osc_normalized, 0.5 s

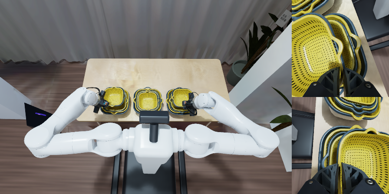R 310 -231 148, 26 35 -90, 96 1 28, 4. L 314 310 151, 23 -27 -94, -90 31 -31, 5. Camera -193 31 1240, 46 0 -89, 1 -100 0

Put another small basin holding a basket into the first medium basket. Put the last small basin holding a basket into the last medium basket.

[0.000, 0.002, -0.266, -0.001, -0.014, -0.012, 1.00, -0.006, 0.007, -0.267, 0.003, -0.011, 0.019, 1.00]
